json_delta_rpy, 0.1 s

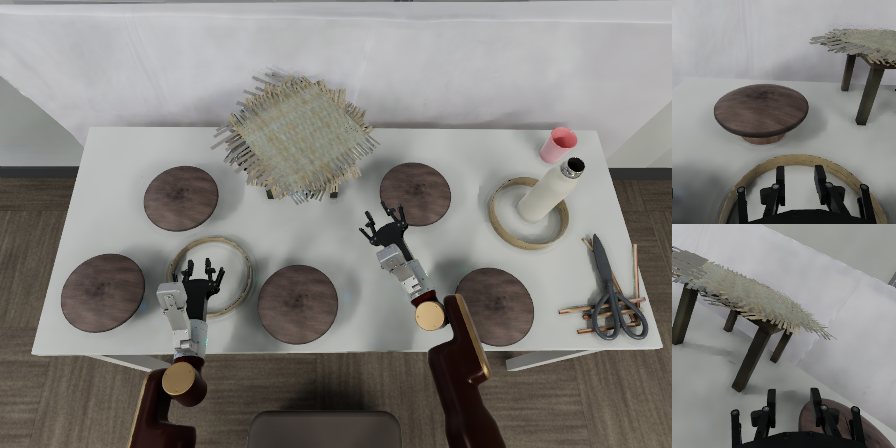R 570 -124 113, 91 42 1, 37 -81 46, 34. L 445 262 86, 97 9 -24, 10 -99 3, 29. Camera 150 -7 994, 40 -2 -91, 1 -100 3

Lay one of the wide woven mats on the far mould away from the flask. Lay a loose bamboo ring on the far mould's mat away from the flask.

{"right": {"position": {"x": 8.5, "y": 0.6, "z": 4.4}, "rotation": {"roll": -3.5, "pitch": -1.9, "yaw": 0.8}, "grip": 0.51}, "left": {"position": {"x": -6.1, "y": 6.9, "z": -3.2}, "rotation": {"roll": -0.3, "pitch": 2.2, "yaw": 2.5}}}
